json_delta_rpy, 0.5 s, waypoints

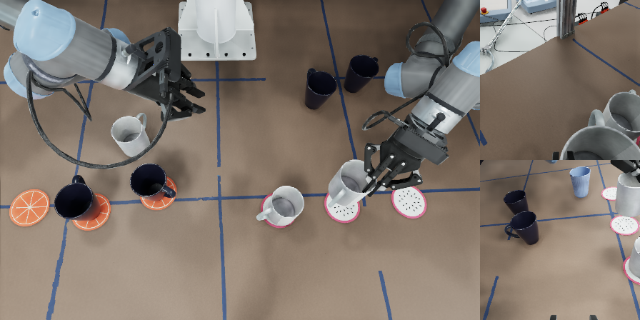R 463 -44 262, -10 64 -76, 99 -1 -14, 34. L 649 319 187, 48 -43 -77, -66 -75 0, 11. Camera 836 -5 808, -40 7 -92, 6 100 5

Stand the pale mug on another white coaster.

{"right": {"grip": 0.38}, "left": {"position": {"x": 9.8, "y": 35.0, "z": -78.4}, "rotation": {"roll": -0.1, "pitch": -0.2, "yaw": 4.9}, "grip": 0.00}}
